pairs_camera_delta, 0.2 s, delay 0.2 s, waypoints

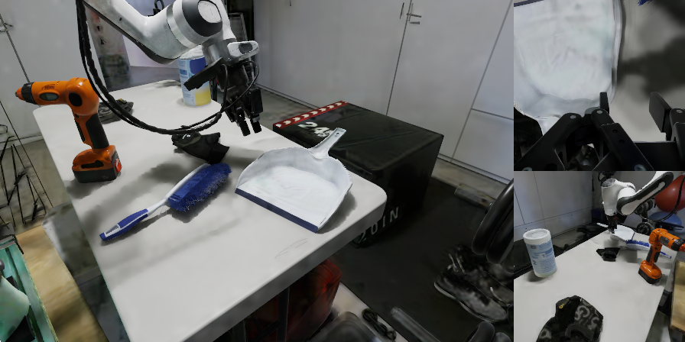R -14 -105 789, 35 91 21, -61 6 79, 44. Camera 450, -2 -83 -55

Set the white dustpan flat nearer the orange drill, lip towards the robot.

position x=-2 y=+4 z=+2 rotation rx=-0.3 ry=+0.3 rz=+0.2 grip=+1
